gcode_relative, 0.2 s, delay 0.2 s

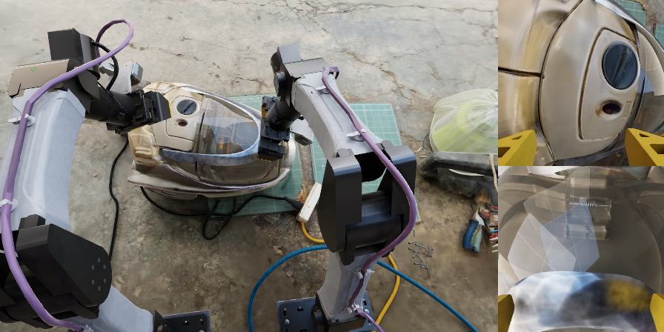R 420 -97 211, 7 29 -95, -98 19 -1, 92. L 443 149 303, 31 -38 -87, -3 -92 39, 57. Camera 104 -21 823, 36 -4 -93, -11 -99 0

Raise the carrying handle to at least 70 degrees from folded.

T1 G91 G1 X-0.2 Y-0.2 Z-0.2 A0.0 B0.0 C0.0 S93.0
T2 G91 G1 X-0.4 Y-0.1 Z-6.4 A0.0 B0.0 C0.0 S56.0
